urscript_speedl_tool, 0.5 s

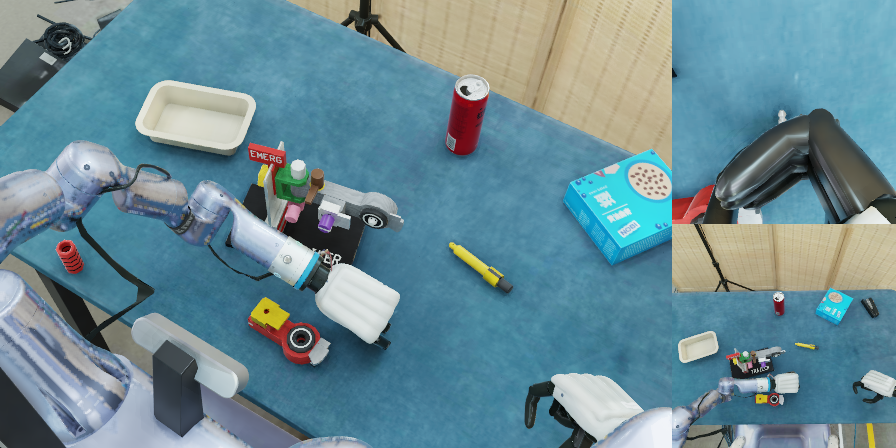R 246 1005 347, -75 65 -16, -15 7 99, 28, tips -23 94 113, -43 115 138, -31 76 72, -48 78 65, -63 79 55. L 49 1126 552, 8 100 -5, 79 -10 -61, 16, tips 8 96 109, 30 110 137, 28 79 84, 44 75 72, 59 76 62. Camera 1135, 0 83 55, 100 0 0

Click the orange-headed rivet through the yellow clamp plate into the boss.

speedl(in_tool([0.000, 0.000, 0.000, 0.00, 0.00, 0.00]), a=5) # right
rq_move(171) # right
set_thumb([0.000, 0.000, 0.000]) # right
set_index([0.000, 0.000, 0.000]) # right
set_middle([0.000, 0.000, 0.000]) # right
set_ring([0.000, 0.000, 0.000]) # right
set_little([0.000, 0.000, 0.000]) # right
speedl(in_tool([-0.007, 0.000, -0.116, -0.19, -0.18, -0.19]), a=5) # left
rq_move(255) # left
set_thumb([0.000, 0.000, 0.000]) # left
set_index([0.000, 0.000, 0.000]) # left
set_middle([0.000, 0.000, 0.000]) # left
set_ring([0.000, 0.000, 0.000]) # left
set_little([0.000, 0.000, 0.000]) # left
